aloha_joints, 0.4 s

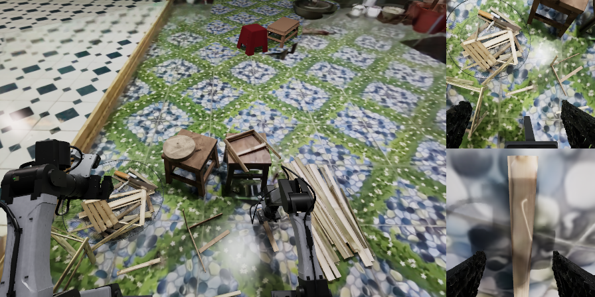R joints 3 158 86 -16 -1 -11, 400 -290 53, 2 1 -100, 23 -97 0, 70. L joints 12 77 98 -83 5 12, 278 356 599, 47 1 -88, -2 -100 -2, 94. Camera -86 -13 1187, 67 -4 -74, -3 -100 2
[0.213, 1.350, 1.715, -1.451, 0.095, 0.201, 1.00, 0.049, 2.760, 1.496, -0.283, -0.015, -0.192, 0.75]

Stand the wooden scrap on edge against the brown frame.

[0.213, 1.350, 1.715, -1.451, 0.095, 0.201, 1.00, 0.052, 2.771, 1.507, -0.309, -0.006, -0.198, 0.74]
